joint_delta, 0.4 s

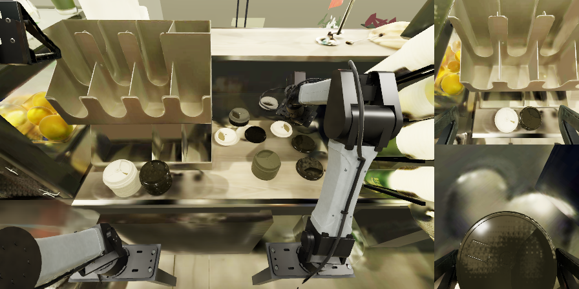R joints -4 122 85 -19 24 30, 513 -358 52, 48 -45 -76, -67 -74 1, 92. L joints 28 69 121 -93 21 17, 207 289 439, 79 0 -61, 1 -100 0, 98. Camera -74 -3 548, 66 -2 -75, -1 -100 1

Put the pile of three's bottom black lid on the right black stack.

R507426436524484477493
